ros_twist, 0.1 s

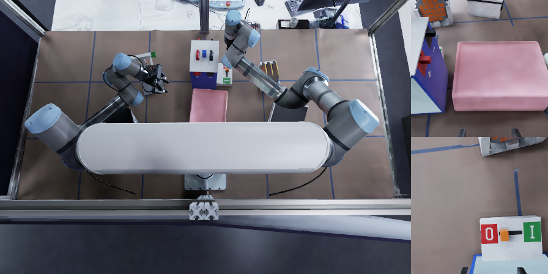R 689 -157 237, 2 -1 -100, -99 11 -2, 57. L 434 205 302, -6 -57 -82, -99 11 0, 52. Camera -141 -15 1607, 21 1 -98, -1 -100 -1

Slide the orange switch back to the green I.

right_twist: {linear: {x: -0.087, y: -0.008, z: -0.264}, angular: {x: 0.03, y: 0.04, z: 0.12}}
right_gripper: {position: 0.056}
left_twist: {linear: {x: 0.000, y: 0.000, z: 0.000}, angular: {x: 0.00, y: 0.00, z: 0.00}}
left_gripper: {position: 0.052}
